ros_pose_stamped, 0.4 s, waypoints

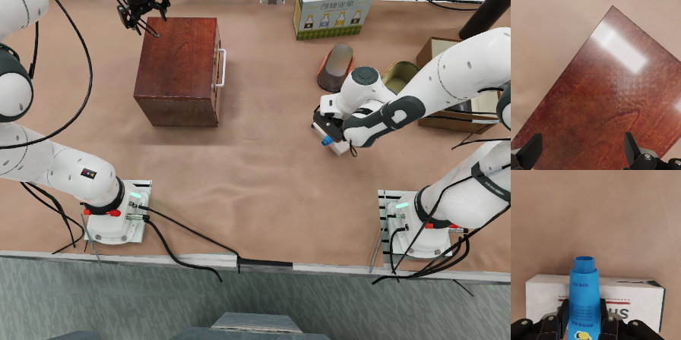R 275 -245 50, 0 0 -100, 74 67 0, 36. L 488 382 331, 0 0 -100, 63 -77 0, 88. Camera -248 27 1080, 34 2 -94, 4 -100 0
right_pose: {position: {x: 0.2748, y: -0.2447, z: 0.0503}, orientation: {x: -0.406, y: -0.914, z: -0.001, w: 0.000}}
right_gripper: {position: 0.0359}
left_pose: {position: {x: 0.4878, y: 0.3823, z: 0.3308}, orientation: {x: 0.942, y: 0.336, z: -0.001, w: 0.000}}
left_gripper: {position: 0.0879}

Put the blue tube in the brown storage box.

right_pose: {position: {x: 0.2780, y: -0.2480, z: 0.0807}, orientation: {x: -0.431, y: -0.903, z: -0.001, w: 0.000}}
right_gripper: {position: 0.0001}
left_pose: {position: {x: 0.4877, y: 0.3824, z: 0.3308}, orientation: {x: 0.942, y: 0.337, z: -0.001, w: 0.000}}
left_gripper: {position: 0.0883}
